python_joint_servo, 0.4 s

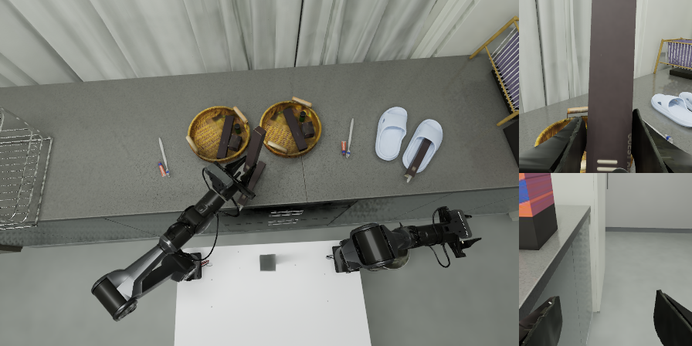R joints -79 77 -20 10 -45 -2, 52 -640 122, 10 -99 -10, -99 -10 1, 60. L joints -46 60 -41 -5 -14 0, 259 32 260, 72 -70 -1, -70 -72 0, 27. Camera -43 -8 1017, 33 2 -94, -5 -100 -3
right.servo_j([-1.375, 1.344, -0.352, 0.167, -0.780, -0.032])
right.gripper.move(0.060)
left.servo_j([-0.809, 1.039, -0.713, -0.093, -0.241, -0.002])
left.gripper.move(0.027)

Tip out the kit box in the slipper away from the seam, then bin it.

right.servo_j([-1.360, 1.341, -0.358, 0.184, -0.770, -0.044])
left.servo_j([-0.809, 1.052, -0.715, -0.093, -0.242, -0.009])
left.gripper.move(0.025)
